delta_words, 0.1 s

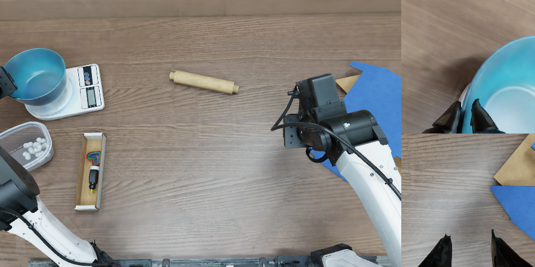R 211 707 279, -1 92 40, 100 0 3, 29. L -525 775 443, -16 76 63, 89 -16 42, 7. Camera 900, -1 93 36, 100 1 0

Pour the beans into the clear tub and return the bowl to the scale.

R right 0 tipaway 0 open 1 L right 2 up 2 away 3 tipaway 1 tipright 1 close 7
